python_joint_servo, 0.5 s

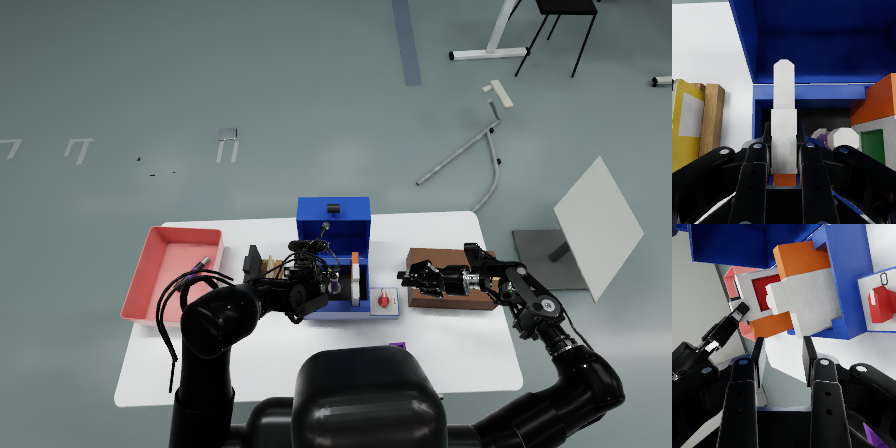R joints 44 -57 39 84 -8 51 -24, 384 -177 227, 25 83 -50, -28 -43 -86, 33. L joints -130 -1 50 -90 -14 -4 28, 438 67 191, 50 -1 -87, -3 -100 -1, 19. Camera 32 2 1157, 49 -1 -87, -3 -100 -1
right.servo_j([0.775, -0.988, 0.686, 1.460, -0.139, 0.897, -0.426])
right.gripper.move(0.033)
left.servo_j([-2.269, -0.015, 0.875, -1.568, -0.251, -0.070, 0.492])
left.gripper.move(0.019)

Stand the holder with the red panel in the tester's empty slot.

right.gripper.move(0.032)
left.servo_j([-2.204, -0.013, 0.848, -1.559, -0.209, -0.028, 0.510])
left.gripper.move(0.000)
